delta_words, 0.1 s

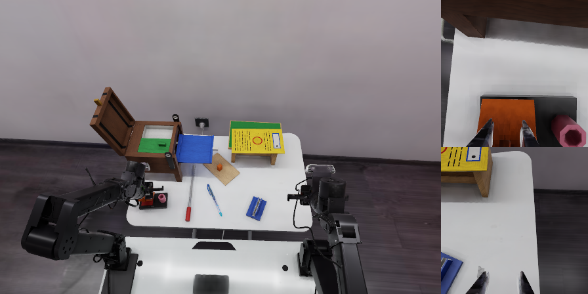R 270 778 376, 3 68 74, 100 0 -4, 22. L -307 933 444, -1 91 41, 100 -1 5, 22. Camera 1007, -2 82 57, 100 2 0

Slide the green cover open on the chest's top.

R tipaway 0 open 1 L left 1 up 4 near 8 tipaway 0 open 1
